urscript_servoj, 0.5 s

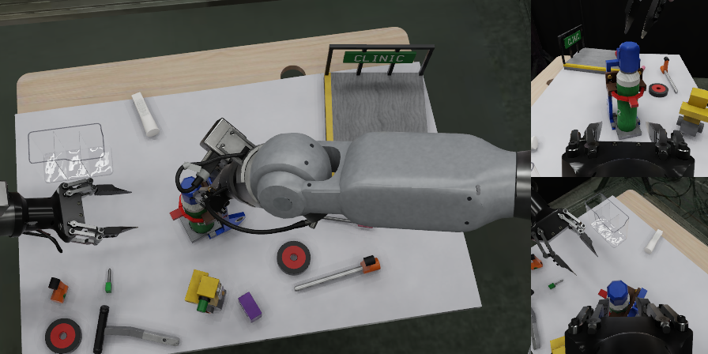R joints 43 60 -79 105 124 -40 30, 494 69 222, 32 38 -87, 76 -65 0, 37. L joints 5 -32 44 -69 -50 -11 68, 503 202 127, 8 -87 -49, -100 -9 0, 61. Camera 107 29 1270, 35 -5 -94, -14 -99 0
servoj([0.7428, 1.0518, -1.3839, 1.8382, 2.1681, -0.7025, 0.5170]) # right
rq_move(149) # right
servoj([0.0909, -0.5523, 0.7717, -1.1956, -0.8765, -0.1921, 1.1870]) # left
rq_move(78) # left

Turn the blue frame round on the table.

servoj([0.8608, 1.0489, -1.5844, 1.6856, 1.6321, -0.6543, -0.2226]) # right
rq_move(152) # right
servoj([0.0899, -0.5532, 0.7750, -1.1929, -0.8706, -0.1904, 1.1873]) # left
rq_move(76) # left
